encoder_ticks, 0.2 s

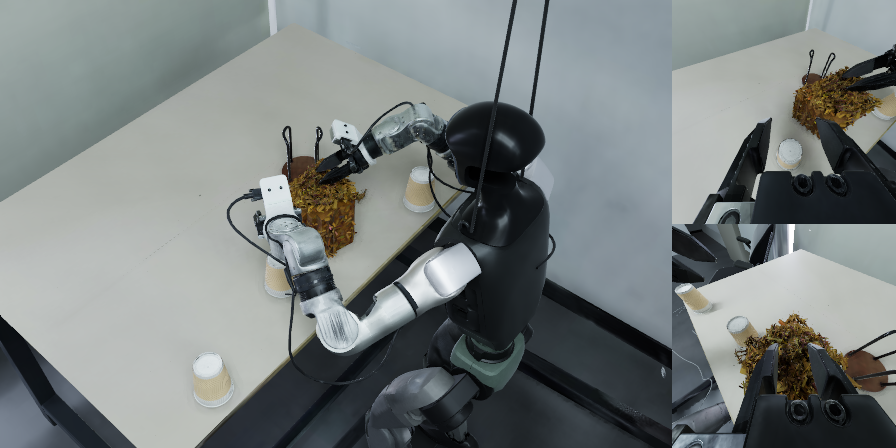R joints -61 -29 15 -6 52 71 6, 366 10 172, 55 66 -51, 77 -64 0, 30. L joints -44 73 1 -11 -70 64 -18, 345 171 210, 71 -50 -49, -57 -82 1, 49. Camera -321 786 1145, 44 -52 -73, -76 -65 0
1349,1721,2224,1982,2639,2853,2121,30,1553,2880,2059,1924,1256,2781,1848,49

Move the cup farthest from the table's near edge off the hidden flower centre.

1348,1721,2226,1983,2639,2851,2121,30,1553,2880,2059,1924,1256,2781,1848,50
